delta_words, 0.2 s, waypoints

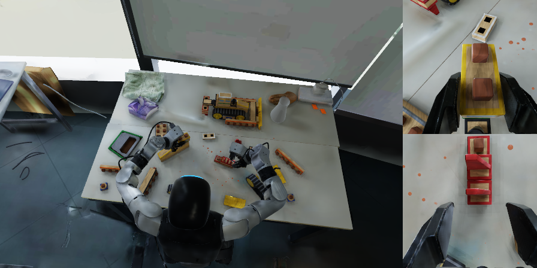R 161 1041 471, -45 87 19, 40 1 92, 51. L -87 1016 571, 62 61 49, 53 14 -84, 31. Camera 1107, 0 86 51, 100 0 0

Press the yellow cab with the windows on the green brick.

R open 1 L left 8 down 2 away 2 tipaway 0 close 31
